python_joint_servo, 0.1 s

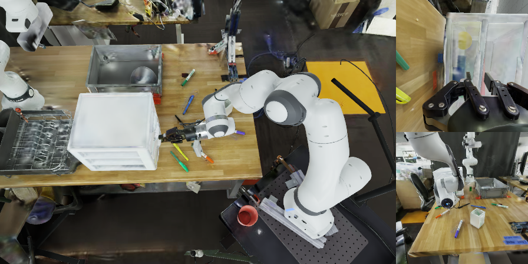R joints -10 43 23 -119 121 122 -83, 611 307 121, 48 86 -14, 7 13 99, 33. Camera 114 499 1229, 34 -28 -90, -62 -78 1
arm.servo_j([-0.177, 0.747, 0.398, -2.069, 2.119, 2.122, -1.456])
arm.gripper.move(0.033)

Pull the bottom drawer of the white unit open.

arm.servo_j([-0.174, 0.762, 0.403, -2.047, 2.116, 2.141, -1.444])
arm.gripper.move(0.000)
